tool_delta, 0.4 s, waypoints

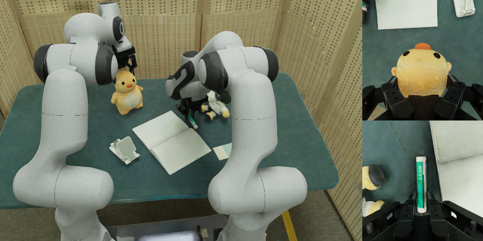R 45 1054 1104, 0 100 0, -91 0 -42, 15. L -246 905 1182, 10 98 -15, -83 0 -56, 74. Camera 1077, 1 70 71, 100 -1 0

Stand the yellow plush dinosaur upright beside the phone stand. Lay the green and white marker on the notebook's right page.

R501500454500500500485 L505499471500500500460
